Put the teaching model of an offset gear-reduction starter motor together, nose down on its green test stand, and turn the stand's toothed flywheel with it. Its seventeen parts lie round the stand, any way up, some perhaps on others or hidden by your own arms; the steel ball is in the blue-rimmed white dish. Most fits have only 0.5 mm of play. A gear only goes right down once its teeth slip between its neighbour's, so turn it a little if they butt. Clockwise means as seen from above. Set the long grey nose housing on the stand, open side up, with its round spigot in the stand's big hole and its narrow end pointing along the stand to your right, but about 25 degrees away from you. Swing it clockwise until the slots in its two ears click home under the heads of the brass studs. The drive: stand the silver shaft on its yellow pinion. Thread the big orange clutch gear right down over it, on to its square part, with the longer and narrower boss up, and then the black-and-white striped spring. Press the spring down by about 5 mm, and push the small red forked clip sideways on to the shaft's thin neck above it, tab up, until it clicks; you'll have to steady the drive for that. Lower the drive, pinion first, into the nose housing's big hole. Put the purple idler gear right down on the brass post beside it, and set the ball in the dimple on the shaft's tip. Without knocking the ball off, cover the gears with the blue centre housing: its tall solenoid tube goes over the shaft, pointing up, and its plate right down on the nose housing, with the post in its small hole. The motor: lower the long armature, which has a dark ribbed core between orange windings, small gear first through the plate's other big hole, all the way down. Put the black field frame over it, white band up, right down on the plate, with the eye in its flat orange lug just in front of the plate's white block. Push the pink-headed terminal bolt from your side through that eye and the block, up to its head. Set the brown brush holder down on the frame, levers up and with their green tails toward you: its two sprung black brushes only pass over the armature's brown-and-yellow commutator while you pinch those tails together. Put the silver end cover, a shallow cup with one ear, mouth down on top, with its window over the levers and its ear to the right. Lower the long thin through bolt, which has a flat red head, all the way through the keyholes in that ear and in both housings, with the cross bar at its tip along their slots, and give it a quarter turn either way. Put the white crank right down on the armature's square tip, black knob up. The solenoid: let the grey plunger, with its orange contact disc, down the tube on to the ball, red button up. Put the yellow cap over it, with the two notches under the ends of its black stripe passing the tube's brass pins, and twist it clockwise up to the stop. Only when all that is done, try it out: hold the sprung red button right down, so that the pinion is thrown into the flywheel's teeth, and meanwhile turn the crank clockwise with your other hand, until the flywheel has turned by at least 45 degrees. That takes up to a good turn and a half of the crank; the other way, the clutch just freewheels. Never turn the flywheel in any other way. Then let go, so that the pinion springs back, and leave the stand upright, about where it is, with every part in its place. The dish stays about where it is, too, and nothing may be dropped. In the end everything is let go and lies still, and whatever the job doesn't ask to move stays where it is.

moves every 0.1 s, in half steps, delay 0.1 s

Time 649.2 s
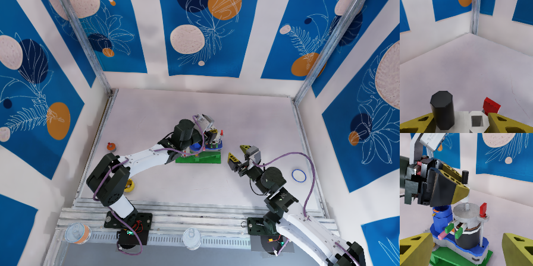C557 R540686351444503583583500556055 L520690383573528562565499424037

L504450508517500485490
L504454506515500485490
L502460506513500487490
L500468504512500489490
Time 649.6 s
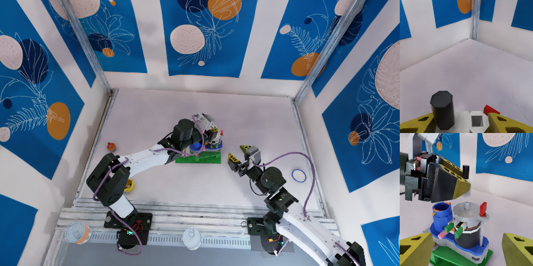C557 R540687351444503583583500556055 L521687383574524563565500424037

L500476502508500494490
L498486502504500496490
L498490500
L498494500
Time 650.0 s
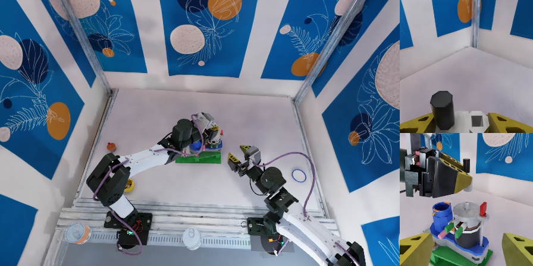C557 R540687351444503583583500556055 L521684384575519564565501424037

L498496500
L498496500
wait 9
L496508502
L496518502502498500490
L496524502
L496528504
L496522506
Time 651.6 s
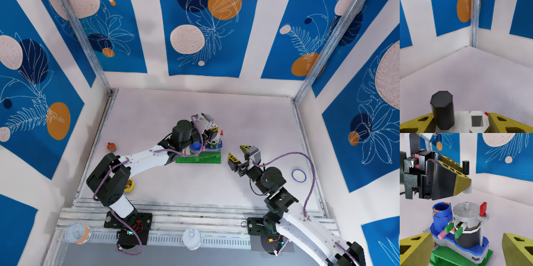C557 R540687351444503583583500556055 L521686383575519563564501424037

L498522506
L498528506
L498534506
L498534508
